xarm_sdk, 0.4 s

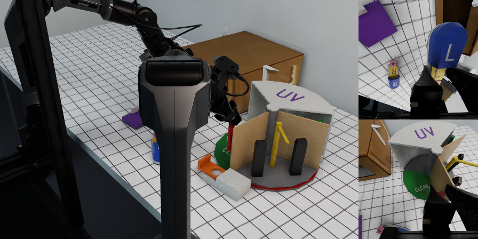R 355 -46 155, 66 -14 -74, -22 -97 -1, 30. L 359 169 148, 39 -22 -89, 85 -28 44, 43. Camera -207 -587 626, 51 68 -53, 80 -60 0
right.set_servo_cartesian([354.8, -46.1, 154.7, -179.3, -42.3, -13.4])
right.set_gripper_position(254)
left.set_servo_cartesian([359.4, 168.9, 147.9, 153.8, 4.4, 69.4])
left.set_gripper_position(363)

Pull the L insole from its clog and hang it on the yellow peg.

right.set_servo_cartesian([336.9, -34.3, 183.1, -188.6, -39.9, 2.6])
right.set_gripper_position(259)
left.set_servo_cartesian([335.3, 166.0, 193.2, 141.1, 14.3, 80.3])
left.set_gripper_position(267)
